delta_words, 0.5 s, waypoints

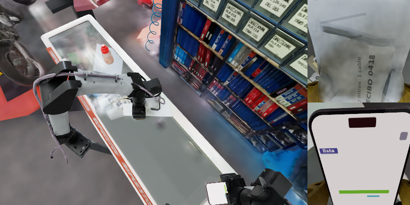R 275 640 -92, -1 100 -1, 10 -1 -100, 75. L -68 710 272, -1 100 0, 2 0 -100, 72. Camera 724, 0 92 40, 100 0 0

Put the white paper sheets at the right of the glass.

R left 1 tipaway 0 close 17 L right 30 up 40 near 50 tipnear 1 close 1
